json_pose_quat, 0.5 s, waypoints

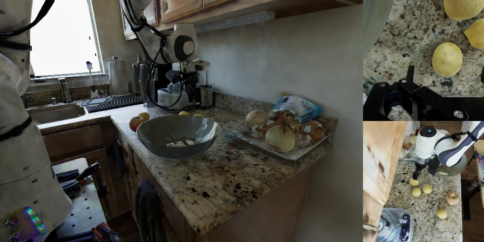R 616 161 111, 16 4 -99, 33 94 9, 88. Camera 112 -474 348, 52 77 -36, 82 -57 -3
{"arm": {"position": [0.616, 0.161, 0.111], "rotation": [0.074, 0.170, 0.982, 0.032], "gripper": 0.088}}

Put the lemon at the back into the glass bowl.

{"arm": {"position": [0.639, 0.172, 0.098], "rotation": [0.079, 0.177, 0.980, 0.039]}}
